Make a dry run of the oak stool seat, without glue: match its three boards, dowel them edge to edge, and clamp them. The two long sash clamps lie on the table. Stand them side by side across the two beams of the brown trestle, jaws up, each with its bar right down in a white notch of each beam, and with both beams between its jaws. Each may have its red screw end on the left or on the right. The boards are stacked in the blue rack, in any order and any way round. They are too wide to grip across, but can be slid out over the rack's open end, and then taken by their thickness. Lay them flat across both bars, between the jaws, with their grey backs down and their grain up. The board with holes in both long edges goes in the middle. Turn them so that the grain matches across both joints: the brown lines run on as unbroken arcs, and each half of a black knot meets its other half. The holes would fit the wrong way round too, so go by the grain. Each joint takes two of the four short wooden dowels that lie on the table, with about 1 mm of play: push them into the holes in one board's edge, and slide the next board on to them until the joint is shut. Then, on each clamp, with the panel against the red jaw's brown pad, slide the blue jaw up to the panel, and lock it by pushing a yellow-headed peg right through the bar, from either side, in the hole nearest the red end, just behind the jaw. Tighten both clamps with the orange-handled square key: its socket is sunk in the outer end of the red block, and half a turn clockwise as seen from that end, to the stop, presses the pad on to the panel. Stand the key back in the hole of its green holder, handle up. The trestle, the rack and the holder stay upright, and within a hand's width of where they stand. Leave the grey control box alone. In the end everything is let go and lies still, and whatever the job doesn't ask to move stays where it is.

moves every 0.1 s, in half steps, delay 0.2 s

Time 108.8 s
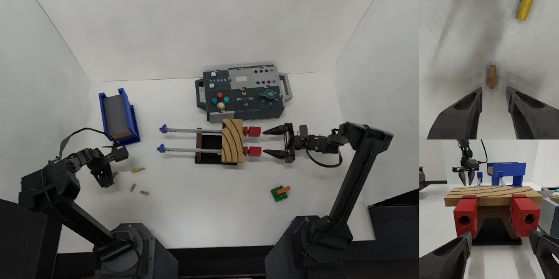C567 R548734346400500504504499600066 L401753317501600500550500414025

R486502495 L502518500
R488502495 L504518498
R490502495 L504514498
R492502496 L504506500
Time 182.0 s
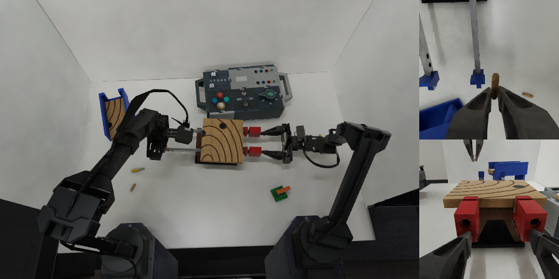C567 R545734345400501503503499600066 L459718335500600498490498401006

L564490574506496498495
L566492574506496498495
L564494570
L558500562506498498495
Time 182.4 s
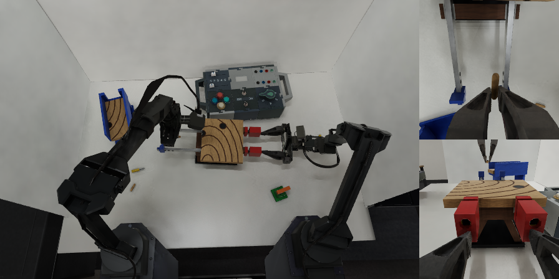C567 R545734345400501503503499600066 L467719345499600498493498400006

L553504553506498496495
L550504543506500496495
L540498534506500496495
L537496524506500496495
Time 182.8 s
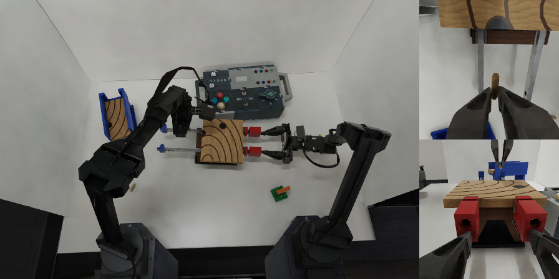C567 R545734345400501503503499600066 L475722354499600497495497400006

L533496518506500496495
L531496516506500496495
L529492516506500496495
L529492514506500496495
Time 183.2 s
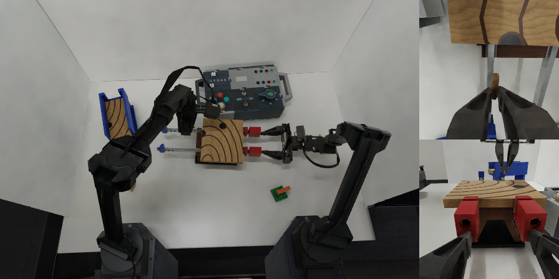C567 R545734345400501503503499600066 L478726356499600497495497400006

L527492514508500496495
L527492514508500496495
L527488514506502496495
L523484511506502496495
